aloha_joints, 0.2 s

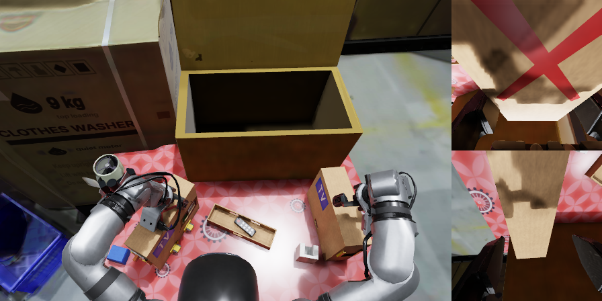R joints -137 -79 131 32 -94 -75 -45, 289 -321 224, 26 6 -96, -7 100 4, 79. L joints -135 65 -129 4 56 -53 1, 326 154 158, 33 -17 -93, 46 89 0, 72. Camera 3 0 899, 55 1 -83, 0 -100 0
[-2.363, 1.140, -2.252, 0.073, 0.971, -0.917, 0.022, 0.90, -2.398, -1.382, 2.290, 0.557, -1.648, -1.304, -0.780, 0.99]

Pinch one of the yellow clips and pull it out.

[-2.363, 1.140, -2.252, 0.073, 0.971, -0.917, 0.022, 0.39, -2.390, -1.382, 2.205, 0.560, -1.436, -1.390, -0.632, 1.00]
